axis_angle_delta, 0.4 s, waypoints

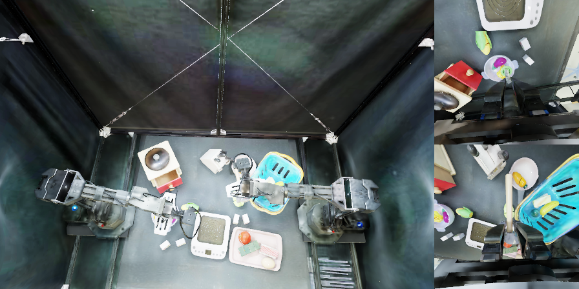R 86 -98 188, 28 8 -95, 21 -98 -2, 14. L -27 200 161, 1 2 -100, -99 15 0, 10. Camera -213 14 1235, 43 -1 -90, 2 -100 2

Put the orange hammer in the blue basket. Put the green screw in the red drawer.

right position: 1.7 -5.6 0.0; rotation: -0.04 0.04 -1.00 12.1; gripper: 0.0
left position: 4.5 0.6 0.7; rotation: 0.00 0.03 -1.00 12.9; gripper: 0.0
